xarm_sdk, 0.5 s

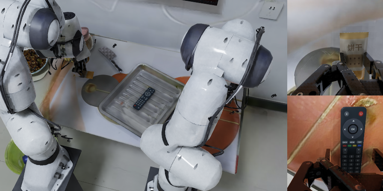R 455 -380 31, 0 0 -100, 80 60 0, 75. L 439 270 64, 0 -1 -100, 100 4 0, 36. Camera -353 -228 1136, 56 14 -82, 24 -97 0
right.set_servo_cartesian([454.7, -379.6, 30.6, -180.0, -0.2, 126.9])
right.set_gripper_position(729)
left.set_servo_cartesian([438.6, 269.7, 64.3, 180.0, 0.8, 92.4])
left.set_gripper_position(352)

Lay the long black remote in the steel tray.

right.set_servo_cartesian([456.9, -381.0, 15.7, -179.8, -0.1, 126.8])
right.set_gripper_position(344)
left.set_servo_cartesian([433.7, 216.0, 65.0, 180.0, 0.1, 105.7])
left.set_gripper_position(4)
